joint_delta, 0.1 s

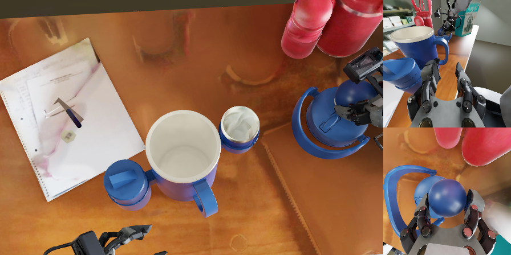R joints 35 -59 -91 -83 33 -17 -12, 540 -345 81, 56 30 -77, 49 -87 1, 85. L joints 110 -51 -76 -120 74 -35 12, 277 66 165, 43 -90 -7, -90 -43 0, 36. Camera 203 9 977, 32 -2 -95, -7 -100 0

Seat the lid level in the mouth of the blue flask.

R522502495485499499510460 L500500500500500500500501
